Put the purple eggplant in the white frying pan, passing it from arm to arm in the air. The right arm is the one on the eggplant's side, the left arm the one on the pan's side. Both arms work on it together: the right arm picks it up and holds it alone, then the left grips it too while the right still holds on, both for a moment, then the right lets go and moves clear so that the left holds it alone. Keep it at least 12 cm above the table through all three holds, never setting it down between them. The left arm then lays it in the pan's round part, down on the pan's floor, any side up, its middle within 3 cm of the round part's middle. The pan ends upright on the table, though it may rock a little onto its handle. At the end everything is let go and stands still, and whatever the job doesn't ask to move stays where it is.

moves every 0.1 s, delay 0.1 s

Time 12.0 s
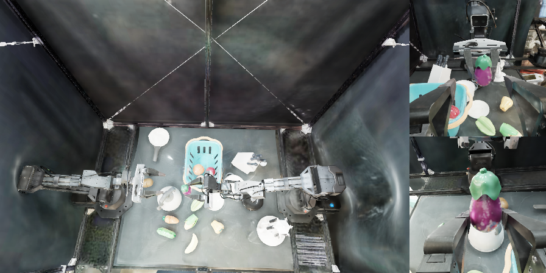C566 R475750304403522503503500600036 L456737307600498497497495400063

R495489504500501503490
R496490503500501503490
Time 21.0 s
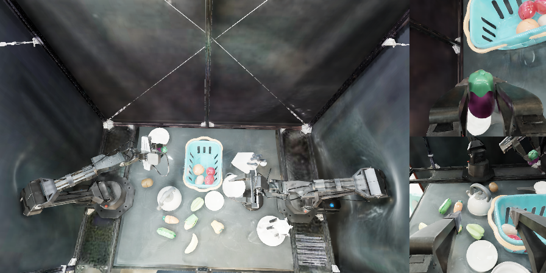C566 R521747303402519503503499600062 L450762358564564544495560420024

L484514533504501521490
L485514532503502521490
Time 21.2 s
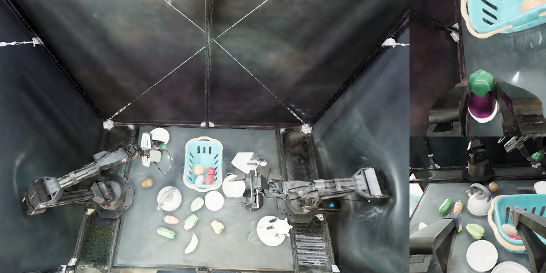C566 R521747303402519503503499600062 L447765362557569544488561421024

L485514530502503521490
L486514528501505520490
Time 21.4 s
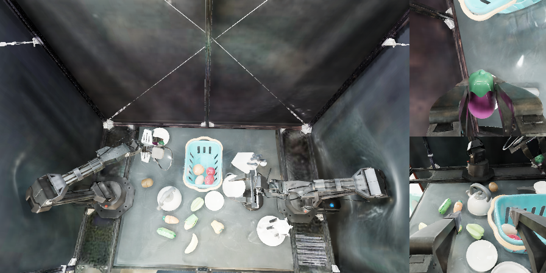C566 R521747303402519503503499600062 L444769367548576544478559422024

L487513527500506520490
L488513525499507519490
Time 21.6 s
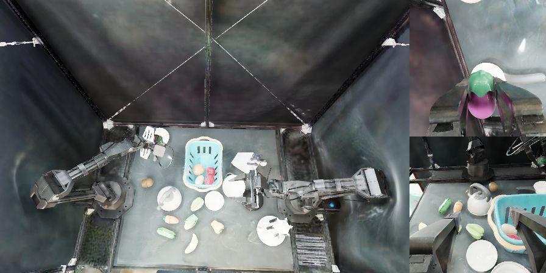C566 R521747303402519503503499600062 L442772372539582542467555424024

L489513523498508519490
L489513520497509519490
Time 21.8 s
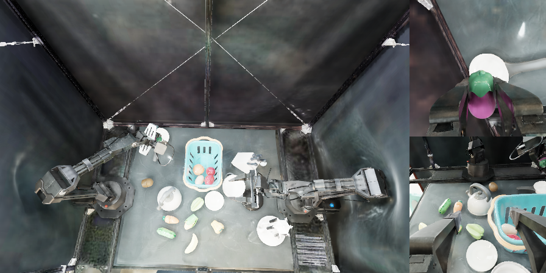C566 R521747303402519503503499600062 L439775375531587539455549425024

L490513519497510518490
L491512518496511517490
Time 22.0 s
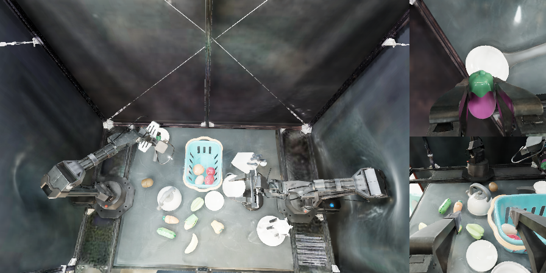C566 R521747303402519503503499600062 L437779378522591535445541427024

L492512516496511517490
L493512514495512516490
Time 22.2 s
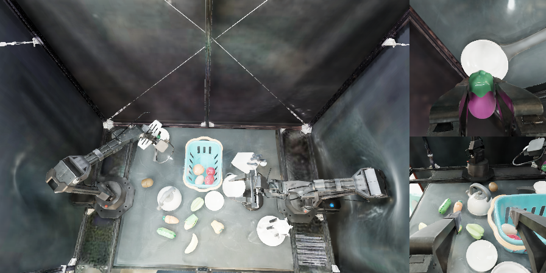C566 R521747303402519503503499600062 L436782381514594530435532431024

L494512512495512515490
L497506509497508509490
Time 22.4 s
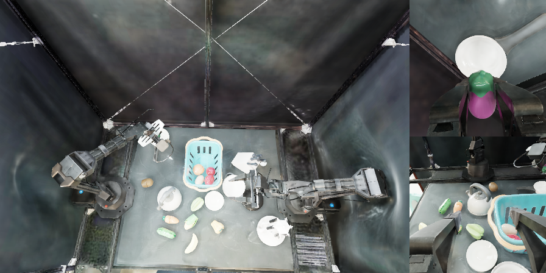C566 R521747303402519503503499600062 L434785382507596525427522436024

L498504507497507508490
L498504506496508508490
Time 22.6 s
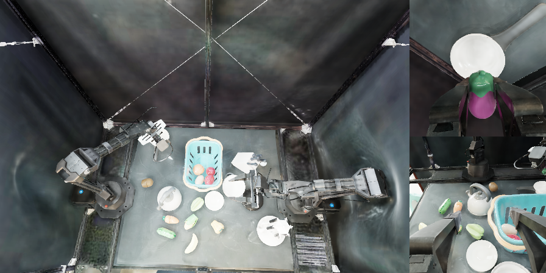C566 R521747303402519503503499600062 L434787383503597523423517439024

L497504506496508508490
L498501505498505505490
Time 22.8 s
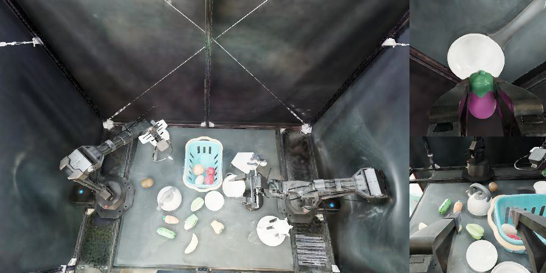C566 R521747303402519503503499600062 L433789384498598519418509443024

L499500504498505504490
L499501504497506505490
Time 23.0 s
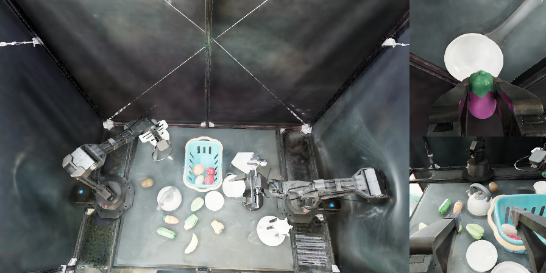C566 R521747303402519503503499600062 L433790384496598518417507445024

L499501504497507506490
L499501504497507506490
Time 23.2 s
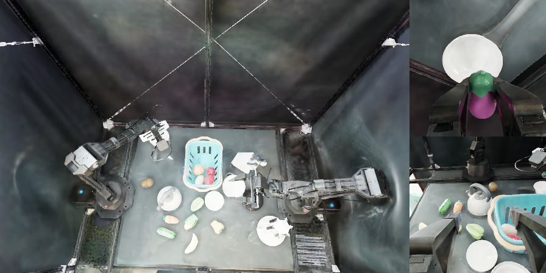C566 R521747303402519503503499600062 L433791385493599516414502448024

L500499503498505504490
L500497503
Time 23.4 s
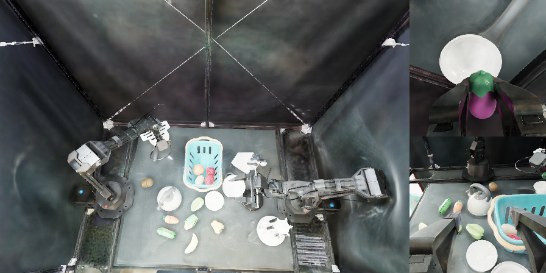C566 R521747303402519503503499600062 L432792385490599514413498451024

L500495502
L501493502
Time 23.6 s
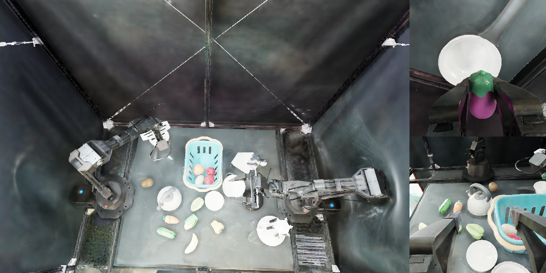C566 R521747303402519503503499600062 L432792385489599513412497452024

L501494501
L501494501
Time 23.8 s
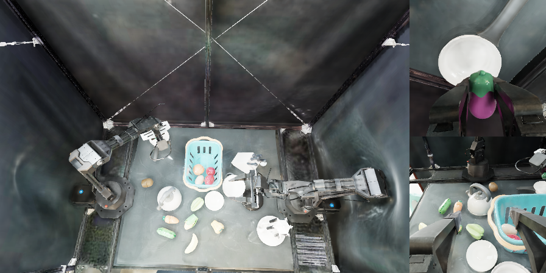C566 R521747303402519503503499600062 L432792385489599513412497452024

L501494502
L500495501
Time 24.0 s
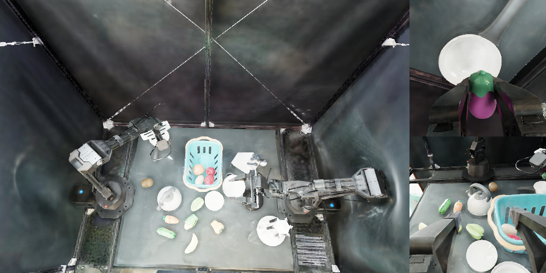C566 R521747303402519503503499600062 L432792385489599513412497452024

L501496501
L501497500
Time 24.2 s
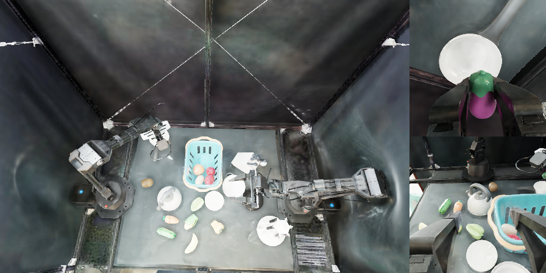C566 R521747303402519503503499600062 L433792385490599514412497452024

L500498500
L500498501
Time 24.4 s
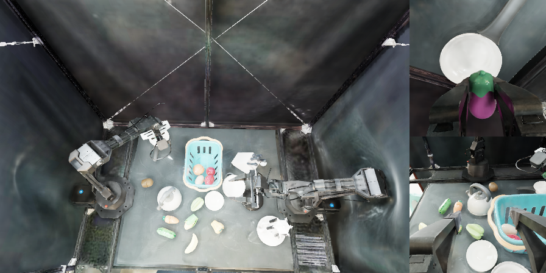C566 R521747303402519503503499600062 L433791386490599514412498452024

hold
hold
